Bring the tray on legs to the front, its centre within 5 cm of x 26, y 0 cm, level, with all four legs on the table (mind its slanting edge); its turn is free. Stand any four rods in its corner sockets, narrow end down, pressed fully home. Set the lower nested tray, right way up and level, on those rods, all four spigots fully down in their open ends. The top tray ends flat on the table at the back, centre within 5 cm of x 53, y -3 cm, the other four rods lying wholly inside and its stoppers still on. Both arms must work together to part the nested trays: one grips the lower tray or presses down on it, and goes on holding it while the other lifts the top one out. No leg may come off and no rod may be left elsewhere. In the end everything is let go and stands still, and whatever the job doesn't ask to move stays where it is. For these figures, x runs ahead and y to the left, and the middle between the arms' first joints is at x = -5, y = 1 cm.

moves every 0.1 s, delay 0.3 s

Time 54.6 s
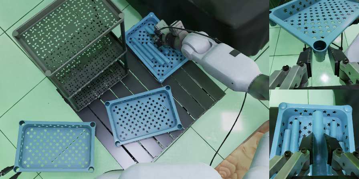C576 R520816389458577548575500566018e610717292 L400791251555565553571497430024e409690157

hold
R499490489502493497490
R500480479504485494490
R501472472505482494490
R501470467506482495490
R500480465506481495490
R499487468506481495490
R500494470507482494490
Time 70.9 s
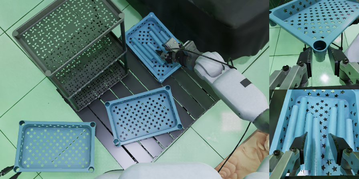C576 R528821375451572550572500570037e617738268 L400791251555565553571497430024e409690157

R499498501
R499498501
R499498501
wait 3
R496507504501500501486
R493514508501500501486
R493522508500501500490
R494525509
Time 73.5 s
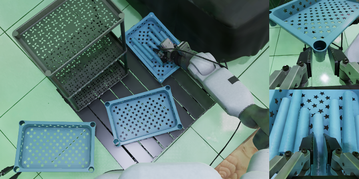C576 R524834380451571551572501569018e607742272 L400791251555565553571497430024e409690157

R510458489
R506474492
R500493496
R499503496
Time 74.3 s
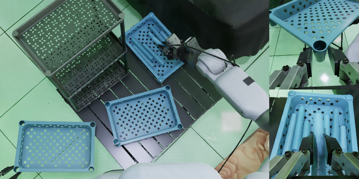C576 R528816377450570551572500569018e618737268 L400791251555565553571497430024e409690157

R502504498
R502503498
R502503498
R502504498
R502504498
R502503498
R502503498
R502503498
R502503498
R502503498
R501503499
R501502499
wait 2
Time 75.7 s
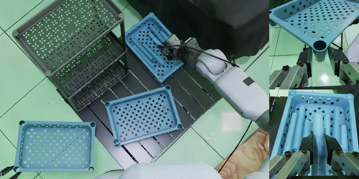C576 R528816377450570551572501569018e618736268 L400791251555565553571497430024e409690157

R498491490503493496490
R496482480506486493490
R491473473508482493490
R488470468508482494490
R488478467508482494490
R488485470509482493490
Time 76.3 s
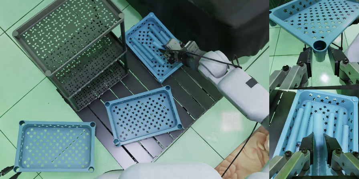C576 R528813371449571548563492578018e623733267 L400791251555565553571497430024e409690157

R489493472509483493490
R488496473509483493490
R486499476509484493490
R484498478509484494490
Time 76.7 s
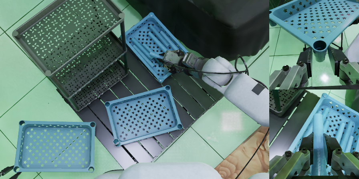C576 R525806358444570544540476589018e630726265 L400791251555565553571497430024e409690157

R480498480509483494490
R479499483509484493490
R476498484510484494490
R474498483510483495490
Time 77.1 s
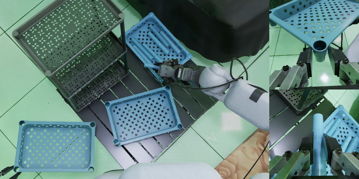C576 R520806348441570540515460591018e632723265 L400791251555565553571497430024e409690157

R476499483510483494490e493504507
R475499484510483494490e492505507
R474499483510484495490
R476500483510484495490
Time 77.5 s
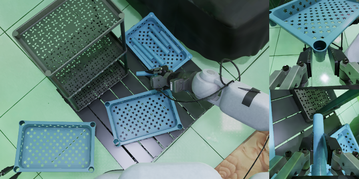C576 R512806342438569537493448585018e631722268 L400791251555565553571497430024e409690157

R476498484510484495490
R476499485511484495490
R475499484511484495490
R476499483511484495490
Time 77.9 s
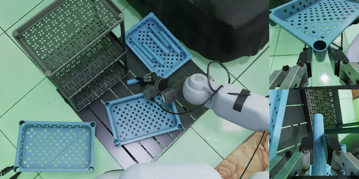C576 R503806335436569533469437571018e628723271 L400791251555565553571497430024e409690157

R476499484511483496490
R476500484511484496490
R477501486511485496490e488506509
R476501484511484496490e487506509
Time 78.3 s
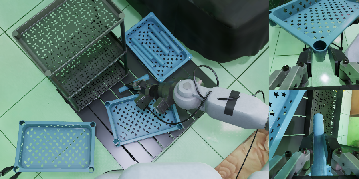C576 R494806328433568530450430551018e624723276 L400791251555565553571497430024e409690157

R479504485510486496490
R483504487509488497490
R486503491508490498490
R492502496504495498490
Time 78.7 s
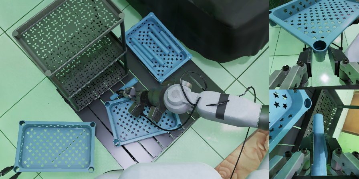C576 R484807321430567525436426522018e619725280 L400791251555565553571497430024e409690157

R494502498503496499490
R494501498504495499490
R494502497504495499490
R494501498504496499490
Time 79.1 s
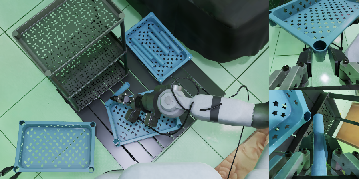C576 R480808316429567522433426509018e616725282 L400791251555565553571497430024e409690157

R495501499503496499490
R495501499503497499490
R495501500503497499490
R495501498503497499490
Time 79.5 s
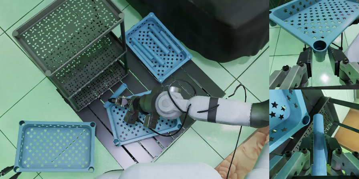C576 R477809314428567521432427500018e614725283 L400791251555565553571497430024e409690157

R497500501514487495490
R499500502524477492490
R499498501527474491490e495487513
R500499500527474490490e495487512
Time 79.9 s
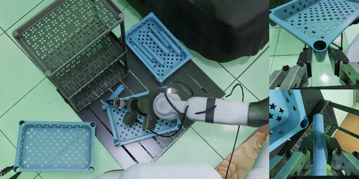C576 R476809313428567520431428495018e613725284 L400791251555565553571497430024e409690157

R498499499526474491490
R498498500526474491490
R500500500515485494490
R500499500504496498490
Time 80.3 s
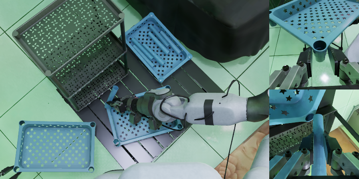C576 R476810314429567521435448445018e611720289 L400791251555565553571497430024e409690157

hold
R499499501
R499499502
R499499502
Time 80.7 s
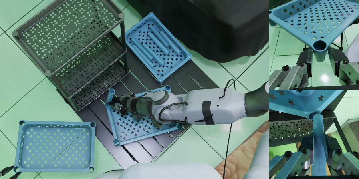C576 R476810313429567520447467422018e609716294 L400791251555565553571497430024e409690157

R500499502
R500499502
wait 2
R499501502
R498504502
R498506503
R498507502
R498506501
R499506501
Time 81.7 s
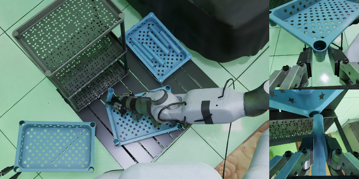C576 R475810314429567520447468421018e608716294 L400791251555565553571497430024e409690157

R499506502
R499506502
R500506502501501499490
R501507501503501498490
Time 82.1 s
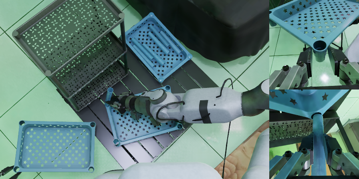C576 R474812315429567520447468421018e607717294 L400791251555565553571497430024e409690157

R499505498506500496490
R498504496507500494490
R495502493507499494490
R496502493508499494490
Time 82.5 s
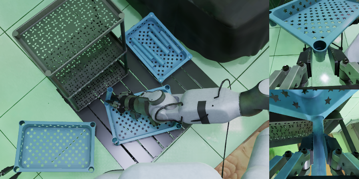C576 R474814317431568524446473420018e605718295 L400791251555565553571497430024e409690157

R496504492508500494490
R496505491508500493490
R496504491507499494490
R498506492503499497490
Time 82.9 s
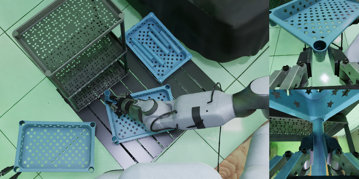C576 R473814317437570533444489418018e601719296 L400791251555565553571497430024e409690157

R501508493
R502507495e502507495
R502506497e503506495
R504507497
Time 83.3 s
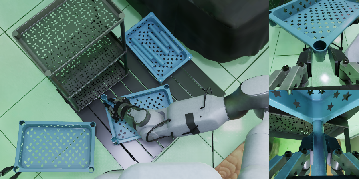C576 R472815315441570539444499417018e596721297 L400791251555565553571497430024e409690157

R505508496
R506510495
R507511494
R508513493
